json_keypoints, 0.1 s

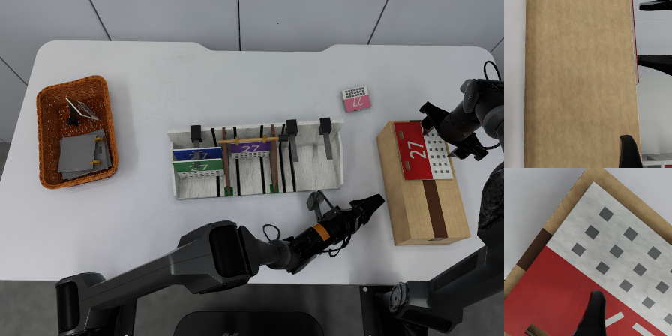R 356 -437 137, 11 -15 -98, -77 -64 1, 65. L 218 -276 99, 53 -85 0, 1 0 100, 45. Camera -5 3 877, 37 -1 -93, 0 -100 1
{"right": {"points": [342.8, -418.9, 255.0, 388.4, -409.9, 136.5, 322.9, -464.1, 137.6]}, "left": {"points": [154.4, -174.2, 98.8, 218.2, -275.8, 131.5, 217.8, -276.1, 66.4]}}

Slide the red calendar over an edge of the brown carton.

{"right": {"points": [372.6, -430.8, 255.8, 418.1, -420.2, 137.3, 351.4, -473.8, 137.7]}, "left": {"points": [154.3, -174.3, 98.7, 218.2, -275.8, 131.7, 217.9, -276.1, 66.2]}}
